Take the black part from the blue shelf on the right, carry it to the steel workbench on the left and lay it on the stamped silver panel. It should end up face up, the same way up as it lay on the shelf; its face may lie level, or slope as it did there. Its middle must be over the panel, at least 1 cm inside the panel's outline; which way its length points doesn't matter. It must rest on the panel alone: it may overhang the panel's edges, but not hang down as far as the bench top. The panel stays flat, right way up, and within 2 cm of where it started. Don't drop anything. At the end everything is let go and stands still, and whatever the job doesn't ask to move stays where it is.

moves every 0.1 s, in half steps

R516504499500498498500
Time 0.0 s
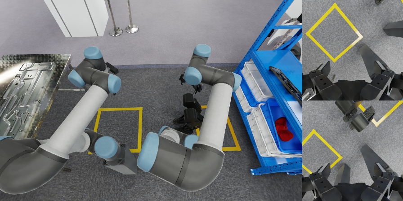C558 R555680381499600500574501433085 L428680380500600499577499436085

R531506501499496494500
R573514502498490486500
R612524501496484478500
R658534502495478470500
R693542502492474465500
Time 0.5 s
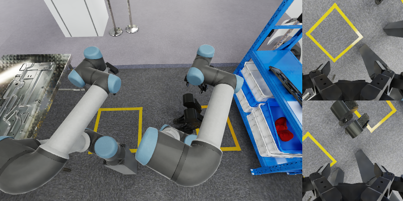C558 R567681382507600500578494437085 L428680380500600499577499436085

R715548502491470461500
R730550502491468457500
R735550501491468457500
R739552500490468455500
R739552500490468455500
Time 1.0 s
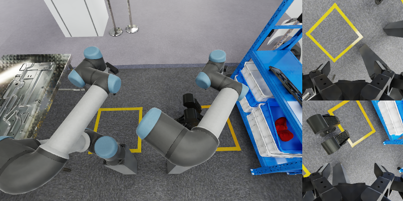C558 R601688383529596499583474451085 L428680380500600499577499436085

R739552498490468455500
R739552498490468455500
R739552498491468457500
R739552498491468457500
R737552499491468457500
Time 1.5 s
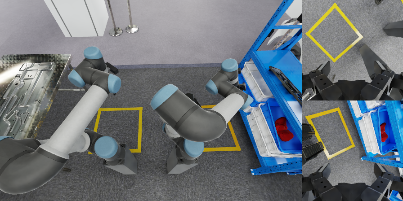C558 R633694384548587502582455465085 L428680380500600499577499436085

R737552499490468455500
R737552499490468455500
R737552499490468455500
R735552499490468455500
R735552501491468457475
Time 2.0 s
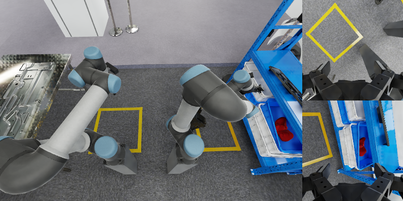C558 R673702385568573510573434482085 L428680380500600499577499436085

R736552503491468457475
R736556507493468459475
R735558509493470461490
R733562513494472463483
R732566518494474465500
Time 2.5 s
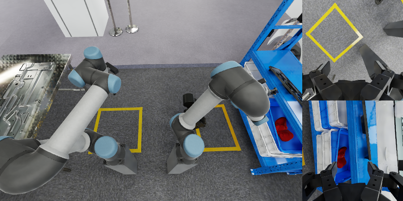C558 R708709387580557520559419496060 L428680380500600499577499436085

R731570522495478468500
R730574526495480472500
R727578533494482477500
R723584537494484479500
R710584542495488485500
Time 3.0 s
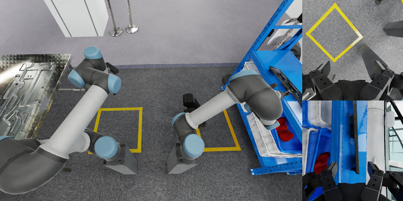C558 R743719392585546527546411503060 L428680380500600499577499436085

R696584544498490488500
R667578541499494492500
R642572537499496496500
R608558528
R581546521
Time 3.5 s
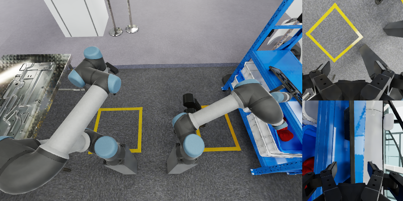C558 R767729398586542530542409505060 L428680380500600499577499436085

R551534514
R530524507
R514518502
R506514501
R504512499
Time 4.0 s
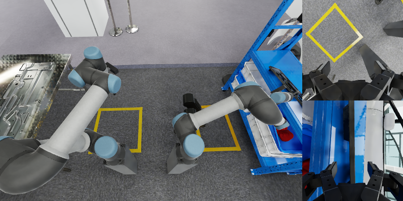C558 R772732400586541530542409506060 L428680380500600499577499436085

R502510498
R500510498
R500510498
R500510498
R500510498
R500510498
R500510498
R500508498
R500506498
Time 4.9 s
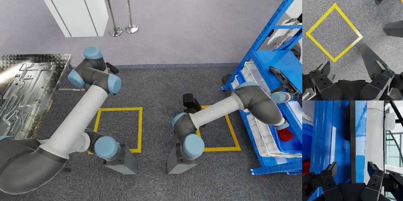C558 R772732400586542530542409506060 L428680380500600499577499436085

R500504498
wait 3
R509504505
R517508507
R541516517500498498500
R561524526
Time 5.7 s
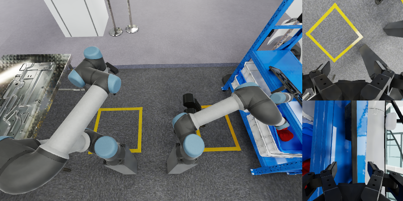C558 R774734400586542530543410506060 L428680380500600499577499436085

R574528530
R579532533
R572528530
R564526528
R549518524
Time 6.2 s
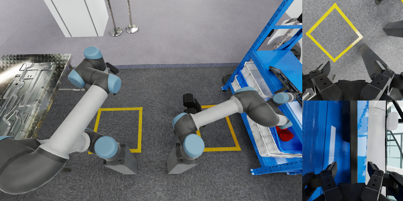C558 R786739404586542530542409506060 L428680380500600499577499436085

R536514520
R521508517498498500460
R512502512498498500460
R506500511498498500460
R502498510
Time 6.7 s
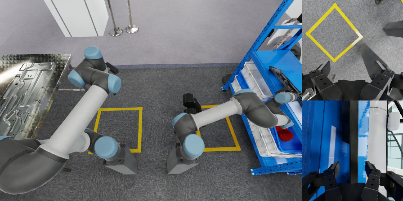C558 R789741405586542530542410507052 L428680380500600499577499436085

R499496508500500500460
R499496508500500498463
R497496509502500498477
R499496508502500498480
R499496506502500498484
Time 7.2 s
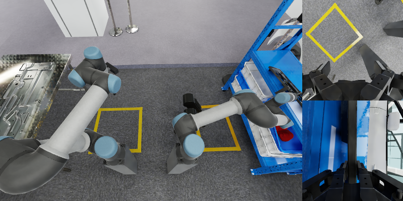C558 R789741405586542530542410507016 L428680380500600499577499436085

R497496507500500500484
R497496507500500500484
R497498507
R497496507
R497496507
R497496507
R497496507
R497496507
R497496507
R499496506
R499496504
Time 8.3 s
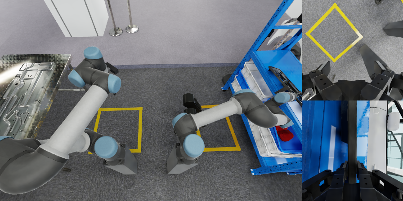C558 R789741406586542530542410507016 L428680380500600499577499436085

R500496502
hold
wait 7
R498482500 L500500502
R494466499 L503500504502502502500
R469434499500496500490 L506502509506504501500
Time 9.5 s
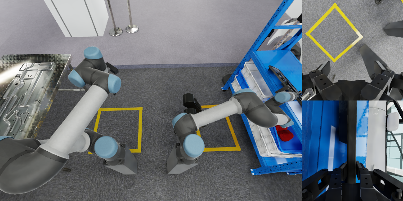C558 R789738406586542530542409507013 L428680380500600499576499436085

R443408499500494500486 L509504517509508503500
R392402508500486500488 L512504524515512504500
R350398515500482500488 L516506532517514505500
R312414526500476500488 L521506539523518506500
R286432532500472500490 L524508547527520506500
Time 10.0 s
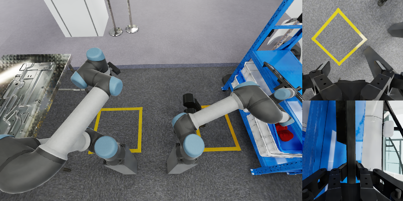C558 R773725408583542536542410510012 L430681383498600506572505431085

R271450535500468500490 L529510554532524507500
R261460538500466498490 L532510559534528508500
R257468539500466498490 L535510563536530508500
R257472539500466498490 L535510565538530510500
R257474539502466498490 L535510565538530510500
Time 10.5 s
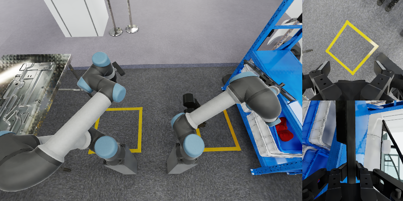C558 R738720413576542550540410517012 L434683392496597523562521424085

R257474539502466500490 L535510565538530510500
R257474539502464500490 L535510565538530510500
R257474539500464500490 L537510565538530510500
R257474539500464500490 L537510565538530510500
R257476539500466498490 L538510567538530510500
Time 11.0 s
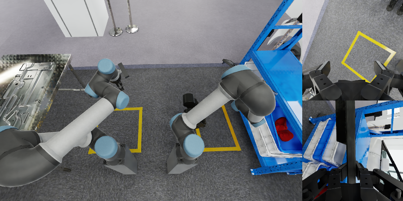C558 R706716419566542562537410523012 L439685401496591541550537421085

R257476539500466498490 L538510567538530510500
R257476539500466498490 L538512567538530510500
R257476537500466498490 L537512565538530510500
R257476537500466500490 L537512565538530510500
R257476537500466500490 L537510565538530510500
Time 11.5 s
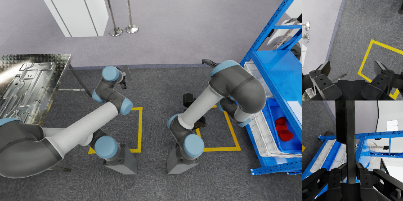C558 R669713425555542572532410529012 L445686411500581558535554424085

R257476537500466500490 L537510565538530510500
R257476537500466500490 L537510565538530510475
R257476537502464500490 L537510563538532510475
R257476537502464500490 L535510563538530510475
R257478537502464500490 L535510563538530510490
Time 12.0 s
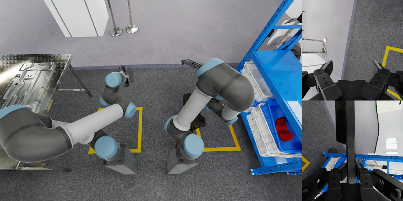C558 R630709432539542582526410534012 L451688422507567574519571433068

R259478537500466498490 L533510561538528510485
R259478537500466498490 L532510559536528510500
R258478535500466498490 L529510554534526508500
R258478535500466500490 L527510550530524509500
R258478535500466500490 L524508545528522508500
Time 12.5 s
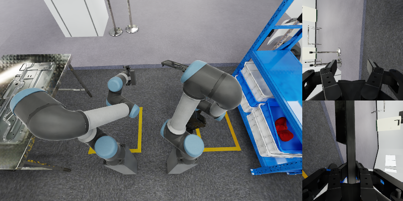C558 R593706438524542588519410538012 L456690430516554583506583445060

R258478535500466500490 L521508541525520506500
R258478535500466500490 L518506535521516507500
R260478534500466500490 L516504532519514505500
R260476534502466500490 L513502528517512503500
R260476534502466500490 L512502524515510504500
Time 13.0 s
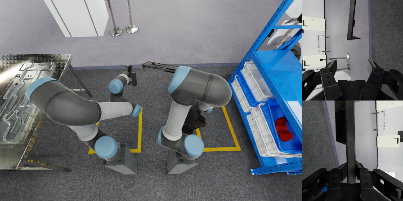C558 R557703444507542590512410541012 L459691435522545587499589454060

R272478532502468500490 L509500519511508502500
R282480531500470500490 L507498515508506501500
R312484528500474500490 L504498512506504501500
R336486524500478500490 L501496508
R375490519500482500490 L501496506
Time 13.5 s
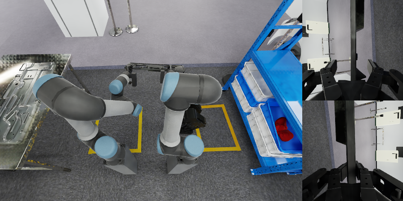C558 R526699448493542591505409542012 L460692437524542587497590457060

R405494514500488500490 L501496504
R441498510500492500490 L500496502
R465502506 L500496502
R483502505 L500496502
R492504503
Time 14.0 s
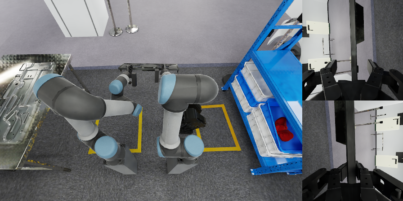C558 R517698450489541590503409542012 L460691437524542588496591458060

R498504502
R500504502
R500504502
R500504502
R500504500
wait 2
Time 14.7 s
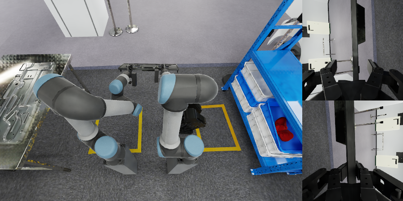C558 R516699450489542590503409542012 L460691438524541588497591458060

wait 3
L500510512494498499500
L502516522489496498500
L506530546481496497500
L511542563477494498500
L514546569479496497500
L516546568486496498500
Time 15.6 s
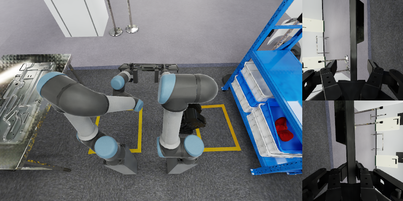C558 R516699450489542590503409542012 L461695444523548585499587451060

L514538557491498497500
L512528545
L509520529498500498460
L505510517498500500460
L504506510498500500460
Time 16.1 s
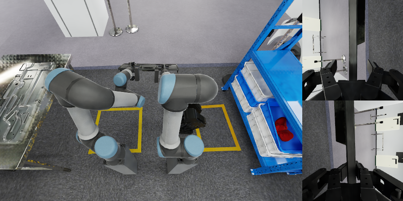C558 R516699450489542590503409542012 L462699451522550584499586448055

L503502504
L502502502500500500460
L502502500500500500463
L502502500500500500477
L502500500500500500480
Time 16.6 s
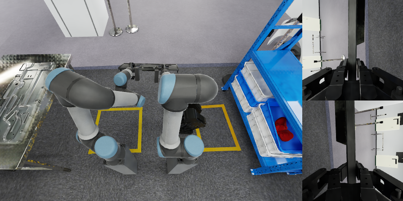C558 R516699450489542590503409542012 L463700451522551583499586448017

L502500500500500500484
L502500500500500500484
L502500500500500500484
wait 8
R500500500500500500540
R500500500500500500540
R500500500500500500540
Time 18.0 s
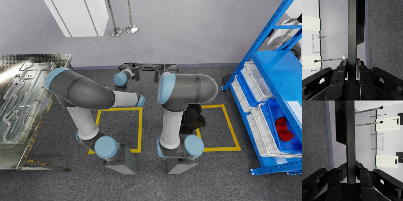C558 R517699450489542590503409542014 L463700451522551584499586448017

R500500500500500500540
R502492488500500500539
R504486473500500500524
R508472440500500500510 L485498494500496500490
R511458409 L470496489500494500490
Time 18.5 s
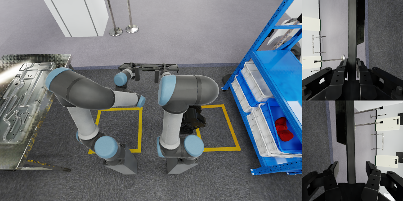C558 R517697447489542590503409542054 L463700451522551583500586448017

R515452394 L429492474500484500490
R514450390 L392486459502474502490
R513458407 L346480443502462502490
R510466425 L312476430503454504490
R508478450 L290474422503448504490
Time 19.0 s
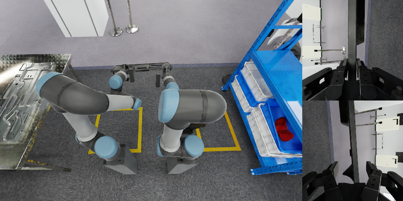C558 R518690432489542590503409542055 L447698445510550586506586449017

R505488471 L277472416503446504490
R503494483 L270472411503444504490
R503498491 L268470409503444504490
R501500496 L267470407503442504490
L267470405503442504490
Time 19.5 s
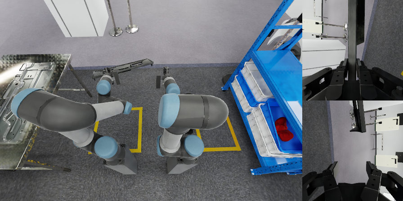C558 R519689430489542590503409542055 L413693432485549586518587454017

L267472405503442504490
L267472405503442504490
L267472405503442504490
L267472403503442504490
L267472403503444504490
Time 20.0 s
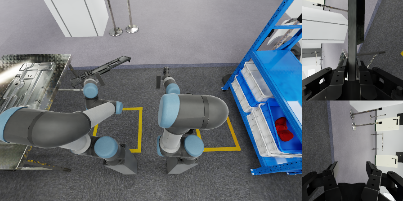C558 R519689430489542590503409542055 L379689419460547578530588462017

L268470401503444504490
L269468403503444504490
L269468403503442506490
L269470403503442506490
L269470403503442506490
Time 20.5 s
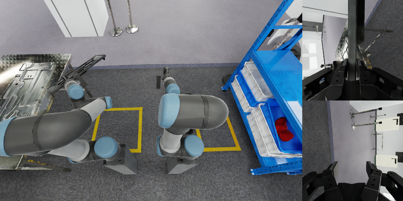C558 R519689429489542590503409542055 L345685406438545564537589473017

L268470401503442504490
L268470401503442504490
L270470401503444504490
L270470401503444504490
L281472405501446504490
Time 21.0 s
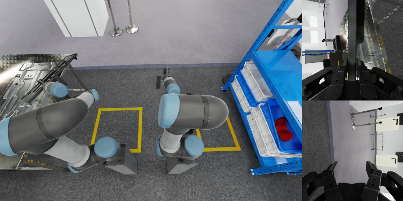C558 R519689429489542590503409542055 L311681392421543544542590486017

L292474409501448504490
L320478421501454504490
L344480429500460502490
L381484445500470502490
L409488456500476502490
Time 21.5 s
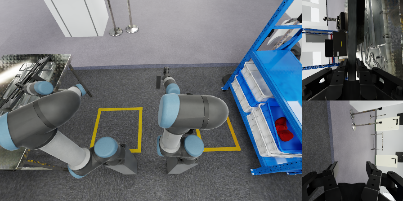C558 R519689429489542590503409542055 L287678382413542527542590495017

L440492470500484502490
L462496480500490500490
L477498486
L488498490
L492500491
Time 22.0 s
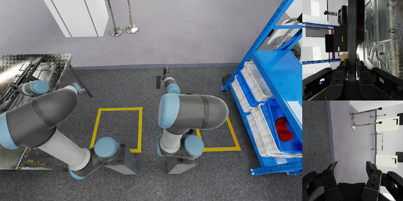C558 R519689429489542590503409542055 L280677379412542522542591498017

L495500493
L495500495
L495500495
L497500494
L497500494
L497500494
L497500494
L497500494
L497500494
L497500494
L497500496
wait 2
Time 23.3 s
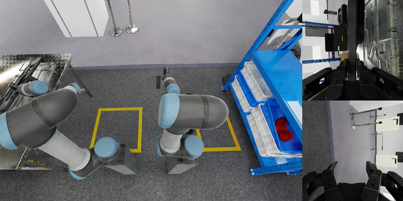C558 R519689429489542590503409542055 L280677378412542521543590498017

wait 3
L490508502
L478516504
L444542507500498502490
L415564510500496502490
L378592512501494504490
L350614515501492504490
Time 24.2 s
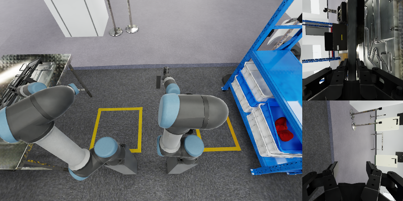C558 R519689429489542590503409542055 L270684379411541519542591499017

L334630516501492504490
L324642515503492504490
L326654515503492504490
L330664514503492504490
L350668513501494504490
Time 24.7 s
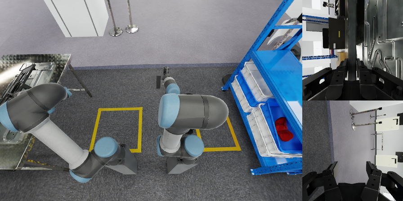C558 R519689430489542590503409542055 L245705382409539516540592501017

L368670512501494504490
L400656509
L428644506
L454616504
L474594502
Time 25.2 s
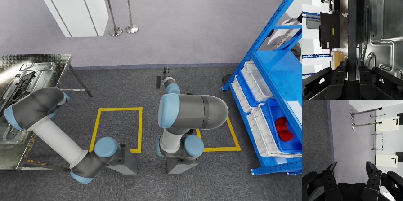C558 R519689430489542590503409542055 L230726383409538514539592502017

L488570500
L494554501
L498536500
L500522500
L500512500
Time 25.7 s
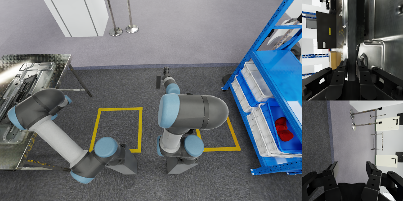C558 R519689430489542590503409542055 L229735383409538513539592502017

L500506500
hold
L500502500500500500539
L500500500500500500539
L500500500500500500539
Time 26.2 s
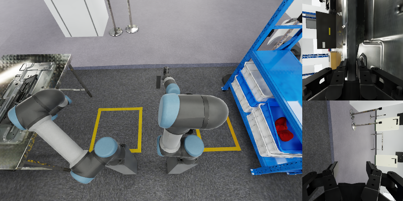C558 R519689430489542590503409542055 L229736383409538513539592502019

L502500500500500500539
L514492500500500500533
L528486497500500500519
L561468492500500500505
L593450488
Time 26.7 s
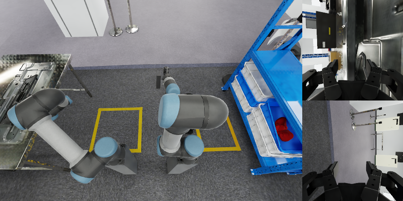C558 R519689430489542590503409542055 L232735383409538513539592502055

L609440488
L615436487
L598446490
L578456491
L552468495
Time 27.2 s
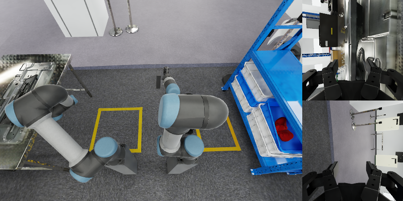C558 R519689430489542590503409542055 L245728381409538513539592502055

L532478499
L520486501
L512490502
L509492503
L507494503
